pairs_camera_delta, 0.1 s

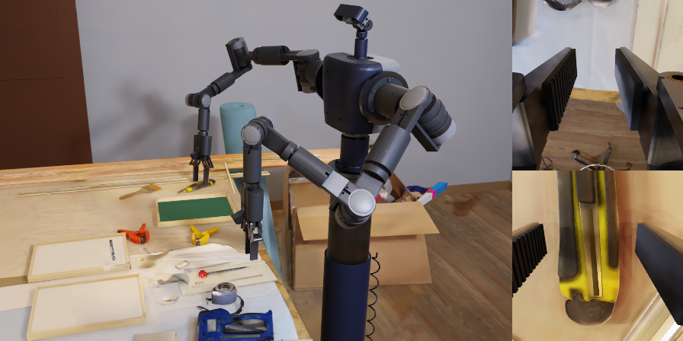R -233 44 2334, -6 99 11, -68 -12 73, 60. L -13 221 1516, -1 94 35, -34 -34 88, 28. Camera 868, 0 -94 -34

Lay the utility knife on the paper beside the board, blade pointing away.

R: position x=+0 y=+0 z=+0 grip=-10 | L: position x=+0 y=+0 z=+0 grip=+2
